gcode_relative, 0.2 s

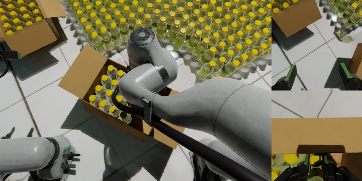R 314 -44 180, -4 1 -100, -44 -90 1, 30. L 343 445 370, 44 -2 -90, 3 -100 4, 90. Camera 57 -47 925, 28 3 -96, 2 -100 -3

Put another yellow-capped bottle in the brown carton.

T1 G91 G1 X0.1 Y0.1 Z-3.1 A0.0 B0.0 C0.0 S0.2
